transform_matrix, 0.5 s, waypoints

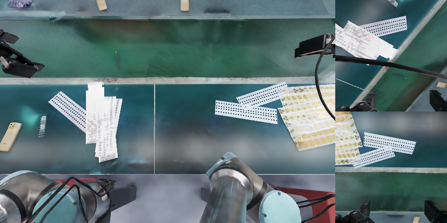R 371 -356 443, 50 -1 -87, 0 100 -1, 88. L 379 359 429, 48 -2 -88, 66 66 35, 88. Camera 76 0 769, 39 1 -92, 1 -100 -1
right matrix: -0.868 -0.004 0.496 0.371 -0.010 1.000 -0.009 -0.356 -0.496 -0.012 -0.868 0.443; gripper: 0.088
left matrix: -0.574 0.661 0.483 0.379 0.750 0.662 -0.016 0.359 -0.330 0.353 -0.875 0.429; gripper: 0.088

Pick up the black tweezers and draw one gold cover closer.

left matrix: -0.119 0.807 0.578 0.528 0.993 0.107 0.055 0.316 -0.018 0.580 -0.814 0.340
